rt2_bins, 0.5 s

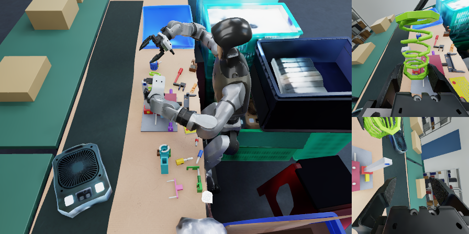R 345 -104 312, 74 53 -41, 54 -12 83, 68. L 323 33 238, 18 -88 -44, -96 -6 -28, 46. Camera 260 737 948, -3 -61 -79, -100 5 0

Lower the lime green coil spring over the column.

0 128 128 128 128 128 128 40 137 112 139 99 136 146 255
